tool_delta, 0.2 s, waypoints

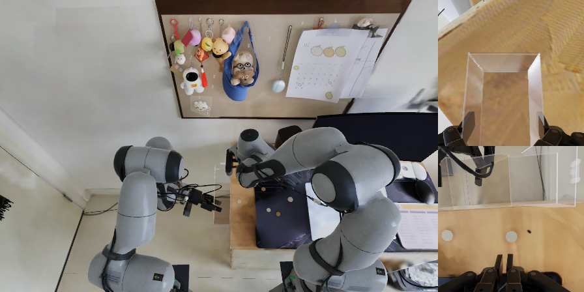R 96 1108 562, 1 100 -1, 7 1 100, 10. L -26 1233 468, 91 30 -28, -3 72 69, 81. Camera 1159, -2 83 56, 100 3 0

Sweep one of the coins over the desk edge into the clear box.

R508506506499502500501 L500499500501500500460
